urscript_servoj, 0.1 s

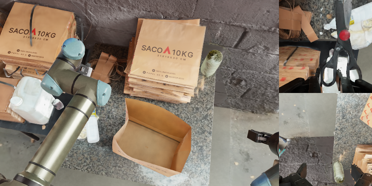R joints 45 -126 110 -95 -72 -41, 372 -369 423, 45 1 -89, 0 100 1, 87. L joints 78 -90 99 -99 -69 -101, 519 433 285, 5 36 -93, -100 2 -5, 32. Camera 92 22 1254, 39 7 -92, 18 -98 0
servoj([0.7827, -2.1988, 1.9267, -1.6528, -1.2485, -0.7079]) # right
rq_move(1) # right
servoj([1.3609, -1.5677, 1.7331, -1.7240, -1.2017, -1.7582]) # left
rq_move(163) # left

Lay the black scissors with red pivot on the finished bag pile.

servoj([1.2616, -1.5658, 1.6223, -1.6526, -1.2127, -1.6942]) # left
rq_move(255) # left
